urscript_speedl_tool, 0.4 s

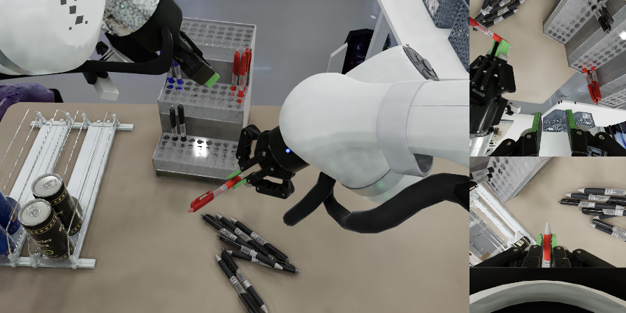R 19 553 419, -60 79 13, 54 52 -66, 10. L -34 390 500, 49 82 29, -50 -1 87, 34. Camera 719, 2 76 65, 100 -2 0

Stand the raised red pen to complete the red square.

speedl(in_tool([-0.060, -0.066, -0.001, 0.41, -1.07, 1.15]), a=5) # right
rq_move(254) # right
speedl(in_tool([0.072, -0.099, -0.089, 0.08, 0.01, 0.08]), a=5) # left
rq_move(157) # left
